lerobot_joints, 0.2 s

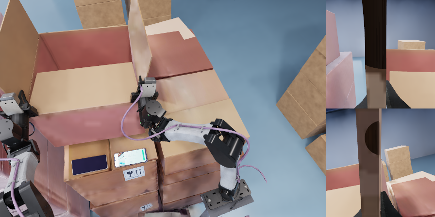R joints 40 104 70 54 48 -2, 459 -79 383, 96 -15 23, -10 -97 -22, 4. L joints 12 97 67 43 18 -4, 521 370 395, 97 -11 21, -11 -99 0, 4. Camera -132 30 1024, 54 -19 -82, -32 -95 0
{"right_j1.pos": 40.5, "right_j2.pos": 104.4, "right_j3.pos": 70.4, "right_j4.pos": 53.9, "right_j5.pos": 48.1, "right_j6.pos": -1.9, "right_grip.pos": 4, "left_j1.pos": 12.2, "left_j2.pos": 97.0, "left_j3.pos": 66.8, "left_j4.pos": 43.0, "left_j5.pos": 18.1, "left_j6.pos": -3.9, "left_grip.pos": 4}

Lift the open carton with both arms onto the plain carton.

{"right_j1.pos": 40.7, "right_j2.pos": 102.5, "right_j3.pos": 71.2, "right_j4.pos": 59.1, "right_j5.pos": 46.7, "right_j6.pos": -2.3, "right_grip.pos": 0, "left_j1.pos": 12.2, "left_j2.pos": 95.1, "left_j3.pos": 67.3, "left_j4.pos": 47.9, "left_j5.pos": 17.9, "left_j6.pos": -3.8, "left_grip.pos": 0}
